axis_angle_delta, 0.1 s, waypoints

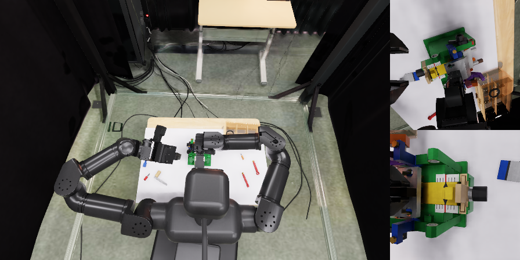R 401 12 154, 26 0 -96, 2 100 0, 12. L 322 142 244, 21 -58 -79, -37 -79 48, 36. Camera -88 36 1337, 46 1 -89, 3 -100 1

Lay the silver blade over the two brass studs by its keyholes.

right position: 0.4 0.0 -0.7; rotation: -0.24 0.97 0.00 0.2; gripper: 0.0
left position: 0.0 0.0 0.0; rotation: -0.93 -0.15 0.35 0.1; gripper: 3.6
